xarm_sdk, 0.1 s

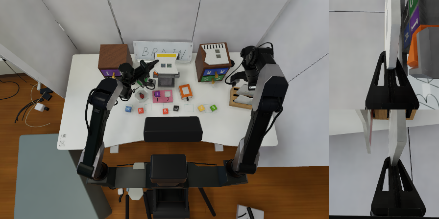R 368 -451 174, -11 -51 -85, 98 -21 0, 5. L 525 42 166, 58 -82 -1, -1 0 -100, 6. Camera -10 8 983, 32 0 -95, -2 -100 0
right.set_servo_cartesian([367.7, -450.9, 174.3, -179.9, 31.4, 77.8])
right.set_gripper_position(47)
left.set_servo_cartesian([525.0, 42.0, 165.9, -90.6, -0.6, -144.7])
left.set_gripper_position(48)

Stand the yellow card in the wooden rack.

right.set_servo_cartesian([367.7, -450.9, 174.3, -180.0, 31.4, 77.8])
right.set_gripper_position(0)
left.set_servo_cartesian([524.8, 41.0, 171.4, -89.7, 0.0, -144.7])
left.set_gripper_position(0)
